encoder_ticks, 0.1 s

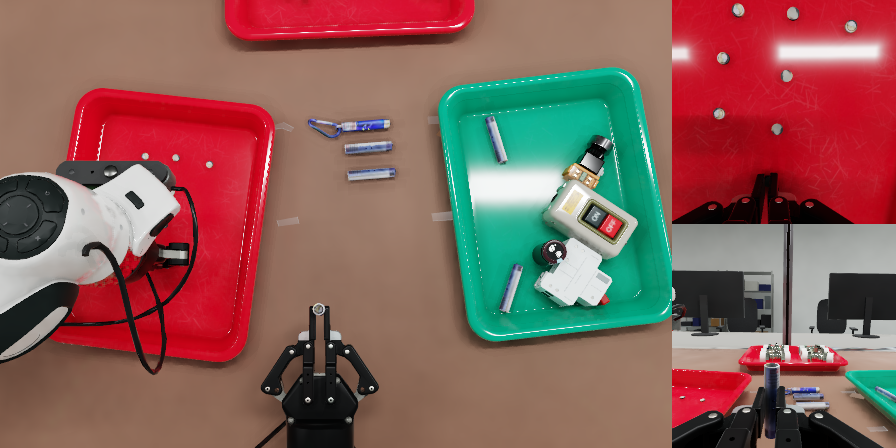R joints 71 48 17 -111 -101 82 156, 307 15 110, 100 -1 0, -1 -100 0, 13. L joints -17 21 -17 -139 14 158 -46, 382 232 17, -1 0 -100, -1 -100 0, 8. Camera 307 -18 865, 14 2 -99, -2 -100 -2
2850,2595,2239,786,900,2975,3822,13,1850,2291,1856,465,2210,3845,1522,8

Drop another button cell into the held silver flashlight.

2850,2595,2239,786,900,2975,3822,0,1858,2273,1845,461,2197,3831,1531,2
